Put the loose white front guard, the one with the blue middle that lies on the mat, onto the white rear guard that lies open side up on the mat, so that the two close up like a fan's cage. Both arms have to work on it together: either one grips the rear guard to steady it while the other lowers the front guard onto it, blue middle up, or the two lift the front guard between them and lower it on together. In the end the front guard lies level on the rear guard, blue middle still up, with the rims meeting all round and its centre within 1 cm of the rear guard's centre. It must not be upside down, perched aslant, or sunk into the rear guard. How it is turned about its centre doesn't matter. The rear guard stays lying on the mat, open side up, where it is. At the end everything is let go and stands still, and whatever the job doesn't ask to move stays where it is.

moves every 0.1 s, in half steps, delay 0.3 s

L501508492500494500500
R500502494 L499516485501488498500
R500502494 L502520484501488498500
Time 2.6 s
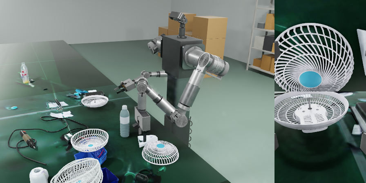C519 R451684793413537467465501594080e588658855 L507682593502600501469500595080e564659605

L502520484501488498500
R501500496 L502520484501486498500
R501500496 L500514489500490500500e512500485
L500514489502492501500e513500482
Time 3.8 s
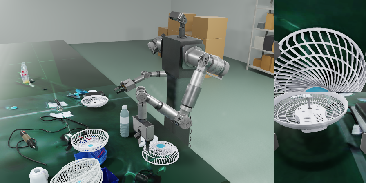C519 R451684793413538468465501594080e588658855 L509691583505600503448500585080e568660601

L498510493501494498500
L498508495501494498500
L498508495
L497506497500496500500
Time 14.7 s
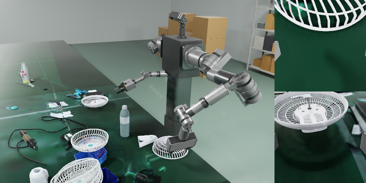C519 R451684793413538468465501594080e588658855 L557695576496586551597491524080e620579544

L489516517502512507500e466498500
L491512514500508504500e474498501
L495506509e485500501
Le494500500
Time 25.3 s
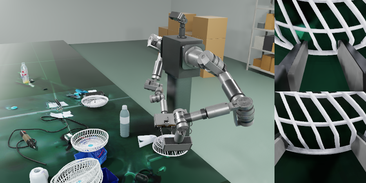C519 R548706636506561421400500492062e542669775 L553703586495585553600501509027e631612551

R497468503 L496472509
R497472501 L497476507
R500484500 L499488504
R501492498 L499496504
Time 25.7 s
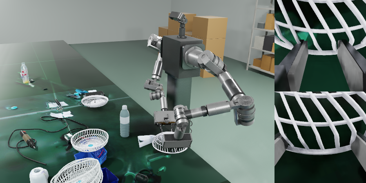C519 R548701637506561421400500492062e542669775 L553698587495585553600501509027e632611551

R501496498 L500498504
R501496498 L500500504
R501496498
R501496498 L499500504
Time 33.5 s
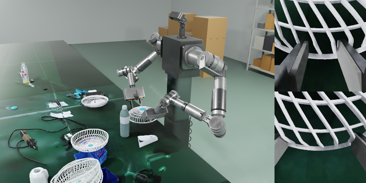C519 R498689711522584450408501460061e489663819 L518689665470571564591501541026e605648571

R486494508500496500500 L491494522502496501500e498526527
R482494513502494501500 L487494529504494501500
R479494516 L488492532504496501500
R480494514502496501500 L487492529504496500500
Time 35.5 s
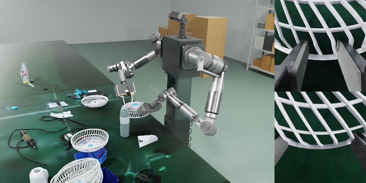C519 R481687726524589461415500447061e478654824 L508687683461569561584500554026e599664592

R497498501 L496496511
R498498499501500498500 L496496511
R498496499 L496496509
R499496497 L496496509502498501500
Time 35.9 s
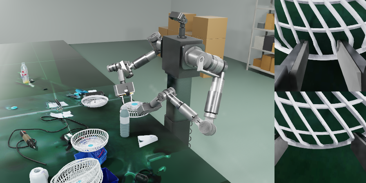C519 R480687726524589462416500446061e477654824 L507687684460568561584501554026e598665594

R501496498500500500500 L496496509e504510519
R500496500 L498498510
R498498499e507506494 L498496512
R498498499e509508493 L496496509
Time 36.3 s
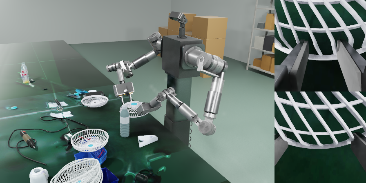C519 R479687727525589463416501446061e477654824 L507686685459568561584501555026e598666595

R501496498 L497496507
R501496498501500498500 L497496507500498500500
R501498498 L496498509e503510520
R501498498 L498496510e506510519
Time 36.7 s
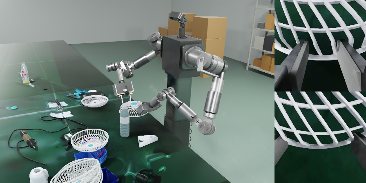C519 R478686728524590463417500445061e478654824 L506686686459568561583500555026e598667598

R501496496 L499496508
R501498496 L498496506
R503498497 L499498504
R503498497 L499498504
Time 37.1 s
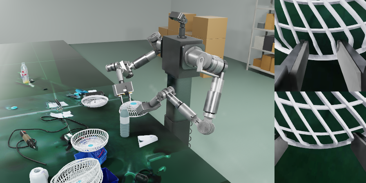C519 R478687728525590464417501444061e477654824 L506686687459568560583501556026e598668600

R504496495 L500496504
R504496495 L500496504
R504498495 L499498504
R503498497 L499498504
R503496497 L500496504
R502496494 L500496504
R502498494 L499498504
R503498497 L499498504
R503498497 L499496504
R495496502500500500500 L492496514502498501500
R485494511502498501500 L485494522504496501500
R480494514 L483494528
R480496514502498501500 L482494530502496501500
R479496516504498501500 L480492529e487512536
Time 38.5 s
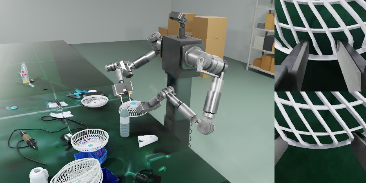C519 R476686730525590465417501444061e477653825 L504686688458568560582501557026e597669602

R479494516503498503500 L482492530504498501500
R482494514e500500500 L480492529
R482496513502498501500e501502496 L483496528502496501500
R481496512 L481494527
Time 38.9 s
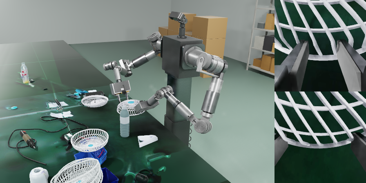C519 R472686733524591467419501442061e475651826 L501685692456567560581501559026e595670607

R481494512502498501500 L483494528504498501500
R480496514504498501500 L479492526504496501500
R481496512503498503500 L481494527
R480496514 L480494529502496501500e488506538
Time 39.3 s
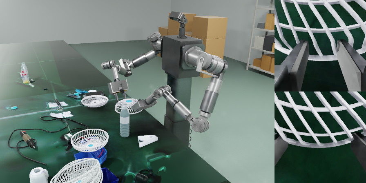C519 R467685737524592469420501440061e474650827 L497685697454566559580501561026e592671612

R480496514502498501500e501500496 L481494527e490506539
R480496514e501502492 L482492530504498500500
R482494508502500501500 L482494525504496501500
R481496512504500501500 L480494525
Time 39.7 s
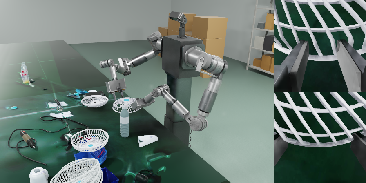C519 R461684741522594473422500437061e472648828 L493684702452565558578501563026e590672618

R480496514502498501500 L480494529502498501500
R480496514502498501500 L479494528502496501500
R478496513503498503500e500500494 L479494526
R479496511e502502490 L481494527502498501500
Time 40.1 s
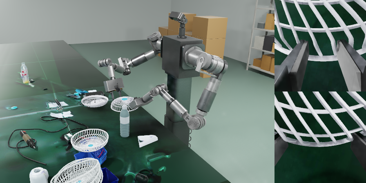C519 R458684744522594475423500436061e472647827 L490684705450565558576501565026e588672622

R482496508500500500500 L480492525502496501500
R481498510502498501500 L480494525504496501500
R481498512504498501500 L479494526
R479496511 L479496526502496501500
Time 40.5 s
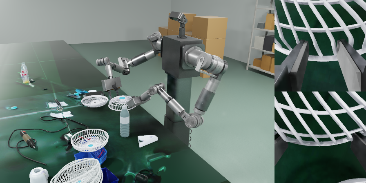C519 R452684748520595477425500434061e471646827 L486684710449564557575501566026e584672627

R479496511502500501500e501500492 L477494526
R478496513503498503500e502502490 L479494528502498501500e473490505
R482498508 L480494525502496501500e473490498
R482498508502500501500 L480496520
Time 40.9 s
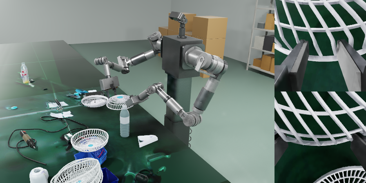C519 R447683751519596480426501432061e469645828 L481683714447563556573501568026e582672631

R481498512502498501500 L476498523502498501500
R479496511502498501500 L476494525
R479496511501500503500e501500492 L477496526502496501500
R479496511501500503500e502504490 L476494523e472488500
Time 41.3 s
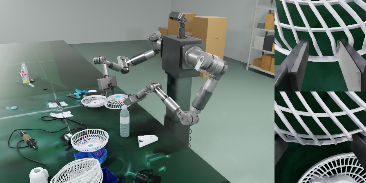C519 R442683755518597482428500430061e469644827 L477683718445563555571501570026e577670632

R481498510502498501500 L480494525502498501500e467484492
R482500508 L476496519
R481498510 L475498521501498503500
R481498512502502501500 L474494522
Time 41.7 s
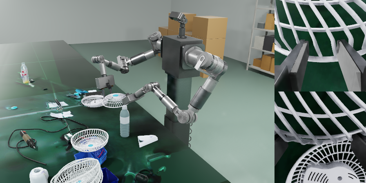C519 R437683758516597484430500429061e468643827 L473682723444562555570500572026e573668635

R479498511e502502490 L476496523e467482496
R479498511501500503500e502504488 L474494522e463480490
R482500508 L474496518501500503500
R481500510 L476496519
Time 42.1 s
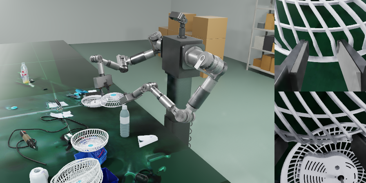C519 R432683761515598486430501428061e467641827 L469682726443561555569500572026e570667636

R481498510502500501500 L475498521
R481498510 L475494521501498503500e470480495
R479498511 L475496521e468480490
R479500511502502501500e501502487 L472498517500500504500
